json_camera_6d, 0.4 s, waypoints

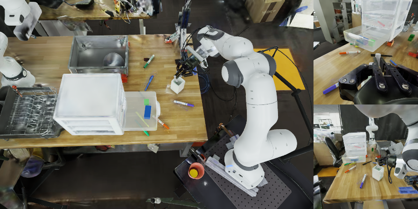R 127 -181 1292, -74 67 0, -62 -70 36, 13. Camera 1229, 1 -44 -90
{"arm": {"position": [0.127, -0.181, 1.292], "rotation": [-0.241, -0.264, -0.934, -0.622, -0.696, 0.358], "gripper": 0.013}}

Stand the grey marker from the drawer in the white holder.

{"arm": {"position": [0.132, -0.173, 1.331], "rotation": [-0.231, -0.270, -0.935, -0.620, -0.699, 0.355], "gripper": 0.000}}
